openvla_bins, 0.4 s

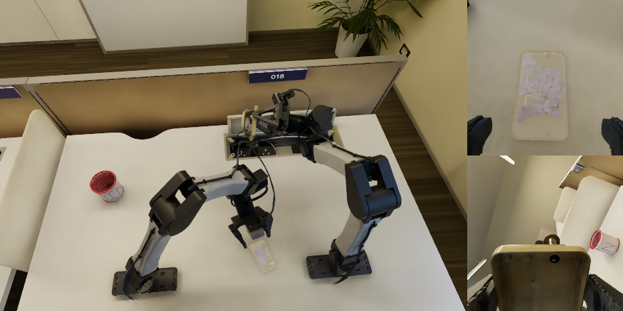R 66 -112 837, -99 -12 -6, -9 22 97, 52. L 73 272 905, 32 93 20, -91 36 -22, 76. Camera 969, -1 -53 -84

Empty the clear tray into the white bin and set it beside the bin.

128 128 128 128 128 128 33 132 134 130 128 128 128 241
